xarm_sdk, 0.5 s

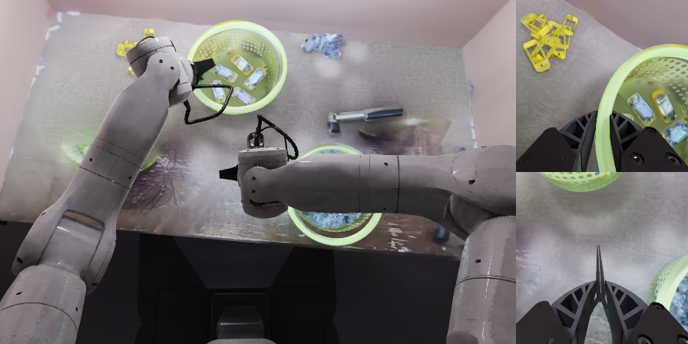R 373 -29 85, 34 2 -94, 6 -100 0, 12. L 598 119 100, 48 -6 -87, 36 -90 26, 18. Camera 150 1 869, 27 -5 -96, -1 -100 4
right.set_servo_cartesian([372.6, -28.9, 85.2, -180.0, -20.2, 3.6])
right.set_gripper_position(109)
left.set_servo_cartesian([598.3, 119.3, 100.4, 163.5, -24.2, 28.6])
left.set_gripper_position(172)

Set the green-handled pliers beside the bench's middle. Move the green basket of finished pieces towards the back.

right.set_servo_cartesian([373.6, -13.2, 58.4, -180.2, -19.9, 1.3])
right.set_gripper_position(0)
left.set_servo_cartesian([615.1, 105.4, 96.7, 163.5, -24.2, 28.7])
left.set_gripper_position(0)
